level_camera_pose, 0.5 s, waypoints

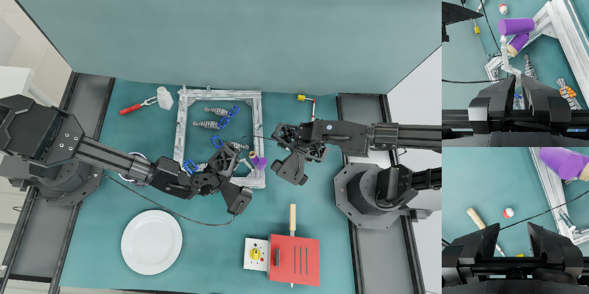R 218 701 273, -2 98 19, -88 -11 47, 41. L 46 684 225, 54 66 53, -39 75 -54, 6. Camera 802, 1 93 36, 100 -1 0
R555675318498598519412489547041 L512671306554566553461575446006

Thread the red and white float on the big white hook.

R558678323501600509439494579042 L512671306554566553461575446000
